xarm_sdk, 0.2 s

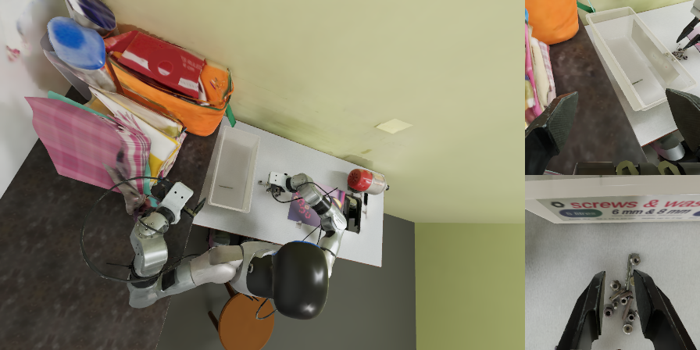R 289 -4 95, -6 47 -88, 100 6 -4, 25. L 160 280 245, 73 -32 -60, -37 -93 4, 82. Camera 84 237 864, 29 -24 -93, 22 -92 31
right.set_servo_cartesian([288.7, -3.9, 95.3, -177.3, -27.9, 91.9])
right.set_gripper_position(256)
left.set_servo_cartesian([160.4, 280.1, 245.3, 176.1, -53.2, -18.8])
left.set_gripper_position(850)

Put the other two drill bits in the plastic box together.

right.set_servo_cartesian([304.7, -18.0, 52.0, -179.1, -29.3, 91.2])
right.set_gripper_position(262)
left.set_servo_cartesian([160.4, 280.2, 245.3, 176.1, -53.2, -18.8])
